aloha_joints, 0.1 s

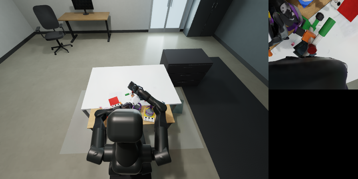R joints -87 -22 53 25 -46 -8 49, 609 -5 264, 17 -6 -98, 52 85 4, 0, tips -52 101 162, -55 120 172, -50 91 113, -69 94 108, -86 95 101. L joints -70 23 -62 -5 71 4 -44, 533 -30 190, 67 32 -67, 44 -90 1, 52, tips -5 111 153, -4 183 159, 16 107 102, 27 112 103, 43 113 105. Camera -95 -35 1141, 63 1 -78, 2 -100 0
[-1.221, 0.406, -1.074, -0.095, 1.246, 0.070, -0.763, 0.60, -0.005, 0.111, 0.153, -0.004, 0.183, 0.159, 0.016, 0.107, 0.102, 0.027, 0.112, 0.103, 0.043, 0.113, 0.105, -1.522, -0.376, 0.931, 0.443, -0.809, -0.137, 0.847, 0.00, -0.052, 0.101, 0.162, -0.055, 0.120, 0.172, -0.050, 0.091, 0.113, -0.069, 0.094, 0.108, -0.086, 0.095, 0.101]

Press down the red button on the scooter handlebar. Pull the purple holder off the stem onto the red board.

[-1.230, 0.380, -1.094, -0.067, 1.272, 0.063, -0.759, 0.67, -0.005, 0.111, 0.152, -0.004, 0.183, 0.159, 0.016, 0.107, 0.102, 0.027, 0.112, 0.103, 0.043, 0.113, 0.105, -1.522, -0.376, 0.931, 0.443, -0.809, -0.137, 0.847, 0.00, -0.052, 0.101, 0.162, -0.055, 0.120, 0.172, -0.050, 0.091, 0.113, -0.069, 0.094, 0.108, -0.086, 0.095, 0.101]
